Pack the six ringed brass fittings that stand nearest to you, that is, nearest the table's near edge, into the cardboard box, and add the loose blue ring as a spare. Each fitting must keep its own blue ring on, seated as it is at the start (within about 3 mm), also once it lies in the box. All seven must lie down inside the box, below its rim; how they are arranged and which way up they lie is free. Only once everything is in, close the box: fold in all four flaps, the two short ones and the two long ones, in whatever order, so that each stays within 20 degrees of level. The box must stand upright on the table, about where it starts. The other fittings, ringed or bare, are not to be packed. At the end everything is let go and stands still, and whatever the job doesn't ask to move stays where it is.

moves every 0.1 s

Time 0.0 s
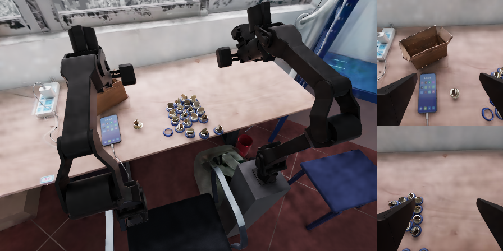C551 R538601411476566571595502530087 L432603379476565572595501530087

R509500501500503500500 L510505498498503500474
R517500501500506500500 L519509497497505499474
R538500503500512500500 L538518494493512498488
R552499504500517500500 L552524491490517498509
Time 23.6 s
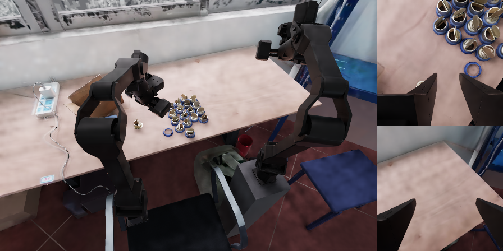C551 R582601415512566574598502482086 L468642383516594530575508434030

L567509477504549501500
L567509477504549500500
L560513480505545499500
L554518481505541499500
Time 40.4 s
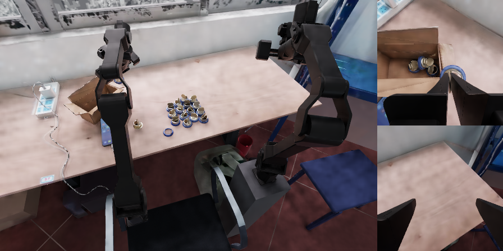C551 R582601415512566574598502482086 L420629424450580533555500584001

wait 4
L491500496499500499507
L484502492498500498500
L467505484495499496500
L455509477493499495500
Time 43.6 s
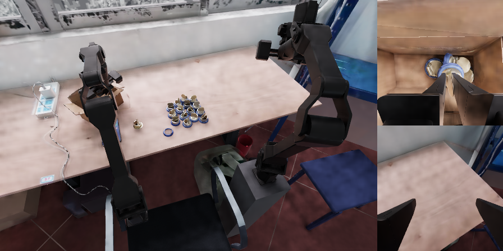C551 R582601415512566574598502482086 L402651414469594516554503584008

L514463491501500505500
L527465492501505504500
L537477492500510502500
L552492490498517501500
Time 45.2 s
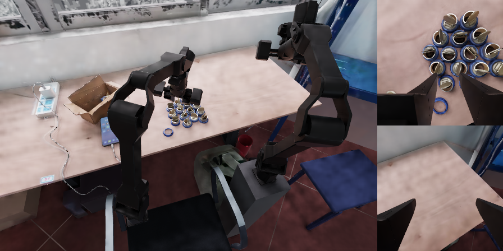C551 R582601415512566574598502482086 L492644396495594535597513478030

L566508487499528502500
L559513489499525502500
L552519490500523502500
L534517494500515502500
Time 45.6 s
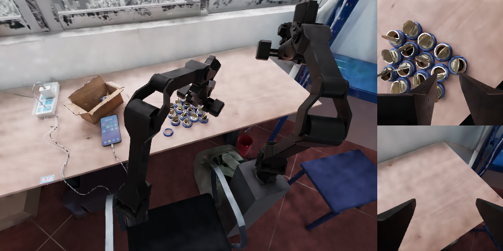C551 R582601415512566574598502482086 L513650392505594534583515447030

L520515496500509501500
L507509499500503500500
L502503499
hold
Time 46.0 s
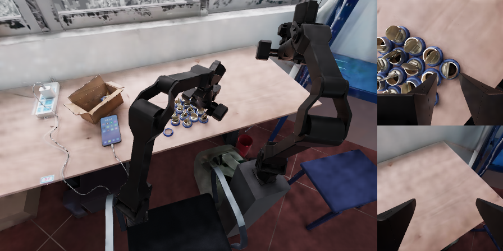C551 R582601415512566574598502482086 L516653391506594534581516443030

hold
L500502500
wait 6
L500507503500503501492
L501515506501505501492
L501519507501505501500
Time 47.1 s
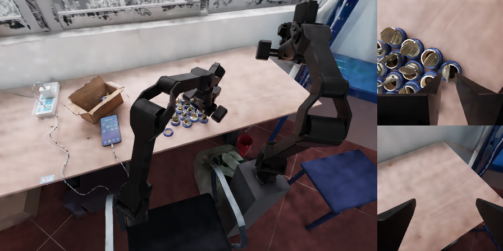C551 R582601415512566574598502482086 L517657393507594534578517440021

L501518507501505501500
L501510504501503501476
L500505501500501500481
L500501500500500500491
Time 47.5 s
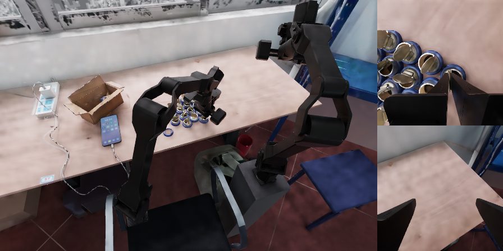C551 R582601415512566574598502482086 L517660394507594534576517437001

hold
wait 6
L499491500
L500481500
L498465501
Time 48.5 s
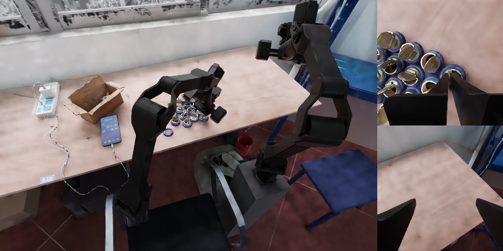C551 R582601415512566574598502482086 L517656394507594534576517437001

L497455501501499500500
L483462504501491499500
L470474508502485498500
L452485515503476497500
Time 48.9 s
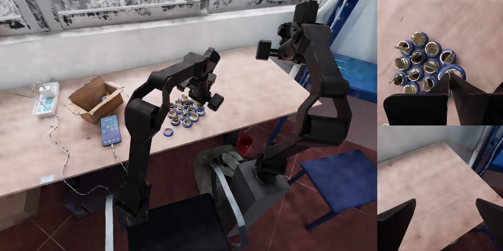C551 R582601415512566574598502482086 L509643396503593537584517449001

L442487518504471497500
L437489519504468497500
L436488519504467497500
L437487519505468497500
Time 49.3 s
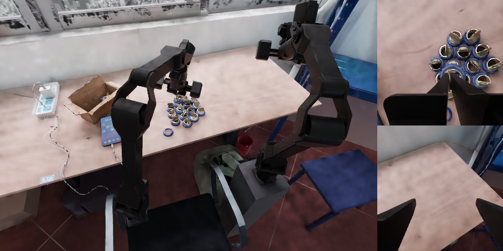C551 R582601415512566574598502482086 L484639404489591541598516491001

L436486519506468497500
L437486519507468498500
L437487518507469498500
L437487518507469498500
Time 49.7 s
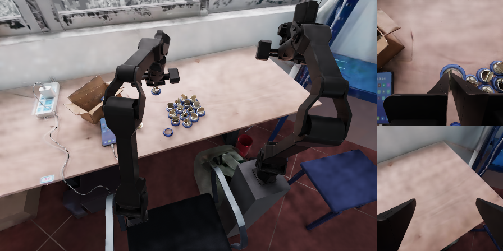C551 R582601415512566574598502482086 L459634412472587540593513535001

L436487519507470497500
L436489519507470498500
L437490518508471499500
L441492517508474499500
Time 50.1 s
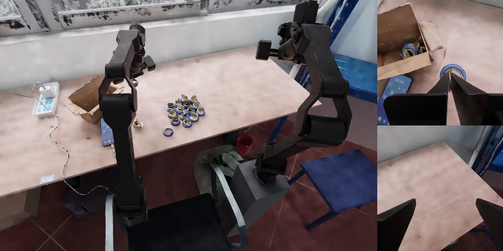C551 R582601415512566574598502482086 L434630420458584535571507570001

L447494515508477499500
L463496511507484500500
L477498507506490501500
L490499504504496501500
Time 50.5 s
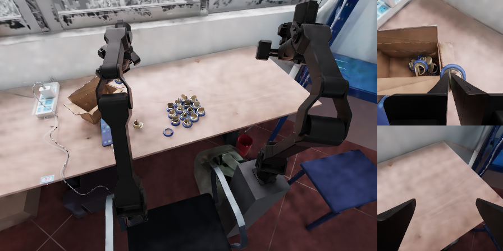C551 R582601415512566574598502482086 L420629424451581532556500583001

L497499501
hold
hold
hold
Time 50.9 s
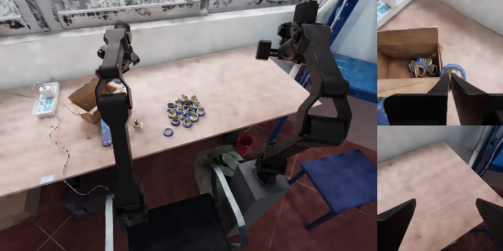C551 R582601415512566574598502482086 L420629424450580533555500583001

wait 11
L492501495498500499507
L486501490497500498500
L469503478494499495500
L457505468492500493500
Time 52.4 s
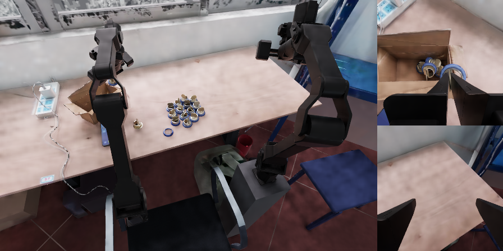C551 R582601415512566574598502482086 L414629420452583530554501584001

L453509465491500491500
L454510466491499491500
L469523477492499490500
L480535486493500489500
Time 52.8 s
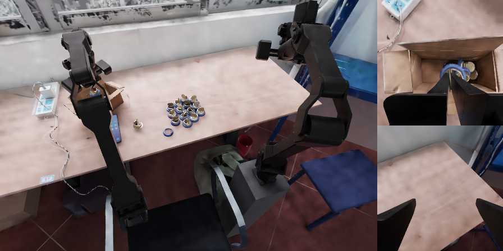C551 R582601415512566574598502482086 L396636406465592518553504585001

L493542496493501489500
L497542499493500491500
L500529501496500494500
L501520501498500496500
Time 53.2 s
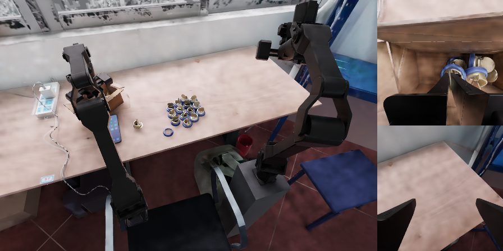C551 R582601415512566574598502482086 L395650405476597511554504584001

L501514500498500497500
L500514500498500497500
L501513500498500497500
L501510500
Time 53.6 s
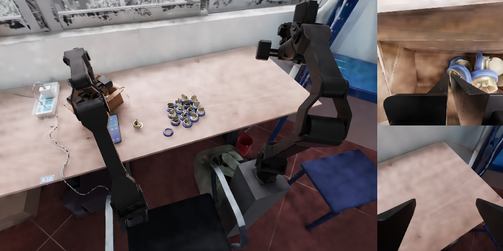C551 R582601415512566574598502482086 L394654405479597509553504585001

L501506500499500499514
L501506500499501499509
L501503501
hold
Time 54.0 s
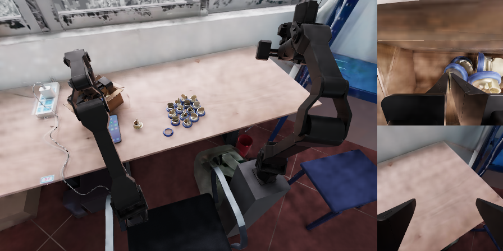C551 R582601415512566574598502482086 L394655405480598509554504584008

L501501500500500499506
hold
hold
hold
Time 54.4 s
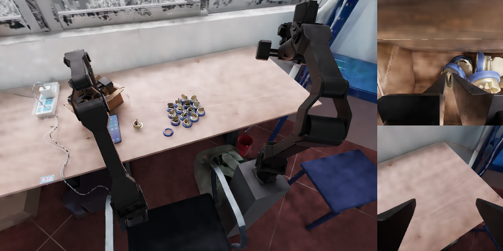C551 R582601415512566574598502482086 L395656405481598509554503584008

hold
hold
L501491500501500502500
L501482499502500503500
L509470495502500503500
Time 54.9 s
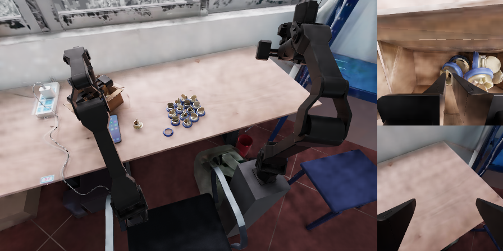C551 R582601415512566574598502482086 L395651405478597510554503584008

L516461492502500503500
L530467488501503501500
L542476487500507499500
L555490487500514498500
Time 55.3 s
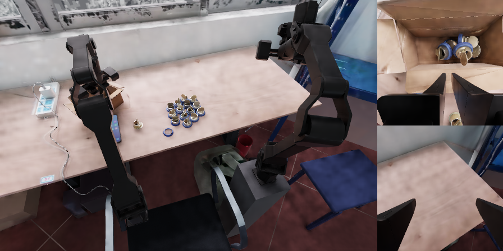C551 R582601415512566574598502482086 L408639400478597513559503581008

L562497489502519498500
L565503489503521498522
L566506490502522498522
L566507489502523498511
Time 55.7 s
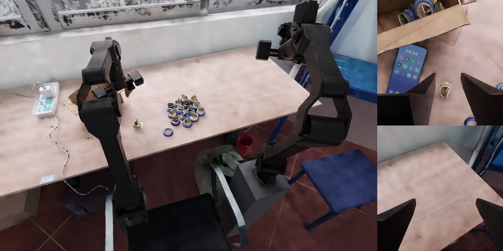C551 R582601415512566574598502482086 L434639396487597522580498560031

L566508489502524498500
L565508489502524498500
L565509489502524498500
L565508489502525498500
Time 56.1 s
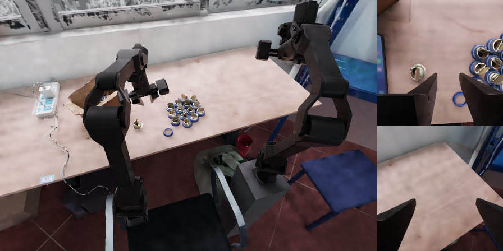C551 R582601415512566574598502482086 L460642392498596527595493530030

L566507489502526498500
L566507489502526497500
L566509488502526497500
L559514490502523498500
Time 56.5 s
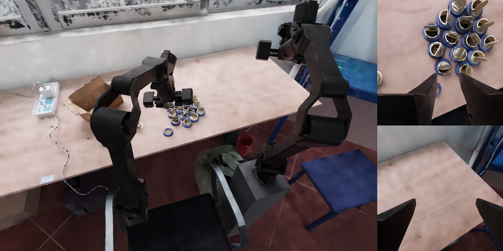C551 R582601415512566574598502482086 L486645387512595528599489495030

L551519491502520498500
L533519494501513498500
L519515497501508499500
L506508499
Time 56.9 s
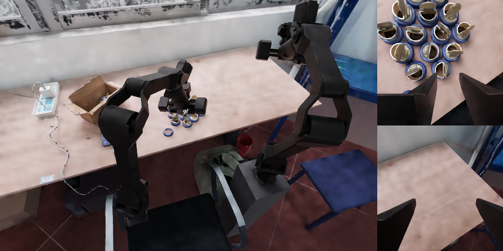C551 R582601415512566574598502482086 L499651385520594527597486478030

L501504499
hold
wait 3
L501505501500499500492
L502510503499499500492
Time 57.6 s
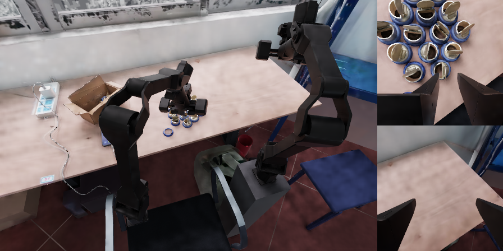C551 R582601415512566574598502482086 L499652385520594527596486477025

L503516504
L503517505500499500505
L503515504
L503513503
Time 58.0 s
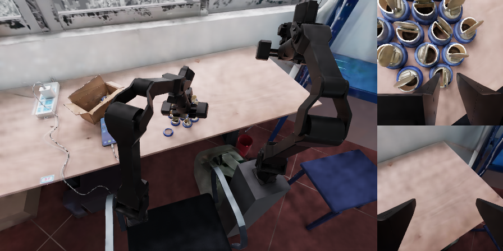C551 R582601415512566574598502482086 L500659387519594527597486478023

L501508501500500500478
L500504500500500500478
L500501500500500500492
hold
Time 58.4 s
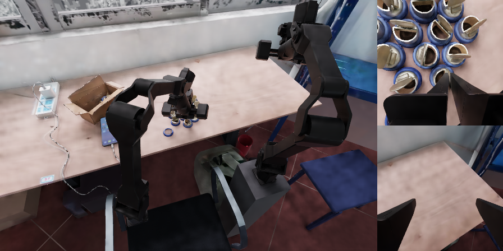C551 R582601415512566574598502482086 L500660387519594527597486478001

hold
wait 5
L499491499
L500481500
L499465501500499500500
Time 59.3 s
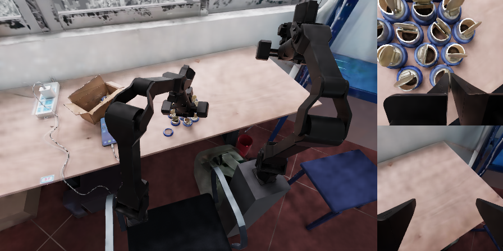C551 R582601415512566574598502482086 L500656387519595527597486479001

L497455502
L484461508502492501500
L471472514503486502500
L455481520504478503500
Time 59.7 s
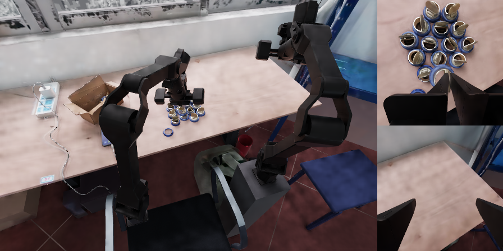C551 R582601415512566574598502482086 L492643391513594531599489491001

L445483525505473504500
L440485527505471505500
L439484527505472505500
L440484527505473505500
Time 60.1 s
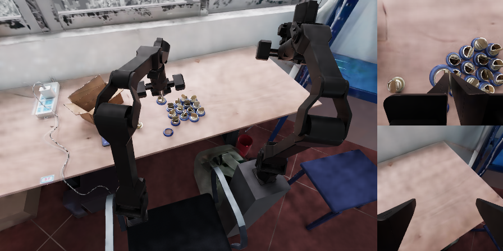C551 R582601415512566574598502482086 L469637402492592538596496528001

L439485527505473505500
L440484527506473505500
L440484526505474505500
L440485526505475506500
